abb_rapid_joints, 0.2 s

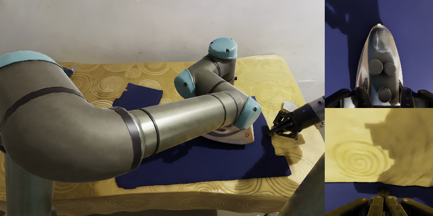R joints 53 -64 110 -103 -58 -140, 501 -332 18, -6 70 -71, -100 -8 1, 2. L joints 40 -60 88 -121 -94 50, 523 -134 95, -1 -9 -100, 99 -15 1, 44. Camera 15 10 775, 63 8 -77, 4 -100 -7
T_ROB_R: MoveAbsJ [53.5,-63.6,109.6,-103.0,-57.6,-140.1], vmax, fine, tool0;
T_ROB_R: g_MoveTo 2.0;
T_ROB_L: MoveAbsJ [40.2,-60.5,87.5,-120.7,-94.2,49.8], vmax, fine, tool0;
T_ROB_L: g_MoveTo 44.2;

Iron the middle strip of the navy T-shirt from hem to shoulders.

T_ROB_R: g_MoveTo 1.3;
T_ROB_L: MoveAbsJ [41.1,-61.8,89.8,-121.2,-94.1,50.7], vmax, fine, tool0;
T_ROB_L: g_MoveTo 4.0;
